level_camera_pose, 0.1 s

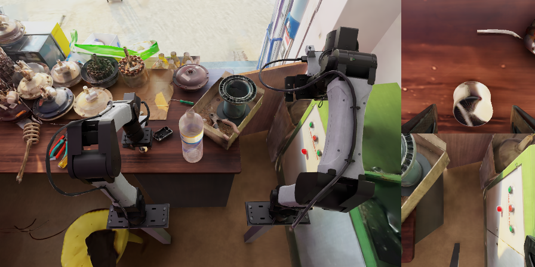R 290 548 460, 1 88 48, 100 -2 0, 98. L -251 825 434, 0 100 -1, 100 0 2, 61. Camera 852, -2 86 51, 100 2 0
R572637365501588548600498500098 L437706358500600499600500502061

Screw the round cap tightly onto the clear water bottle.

L437708358500600499600500502060
